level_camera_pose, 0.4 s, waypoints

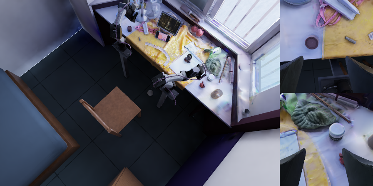R 584 1474 647, 88 28 37, 39 1 -92, 71. L -83 1443 1221, 45 84 31, 66 -8 -74, 81. Camera 1650, 0 96 29, 100 0 0
R646869412588528537539501408071 L479861555545584531566492426081

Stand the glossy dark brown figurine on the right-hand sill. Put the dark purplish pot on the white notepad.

R635870429578524557559500419072 L473874553555575535562490423080
